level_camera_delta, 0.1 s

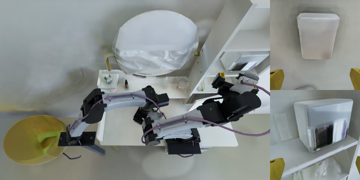R 414 496 335, 45 5 89, 89 1 -45, 93. L 38 798 295, -11 99 7, -47 1 -88, 86. Camera 878, -1 87 50, 100 1 0

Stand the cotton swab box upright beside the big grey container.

R500500500500500500501 L502507500501503505499
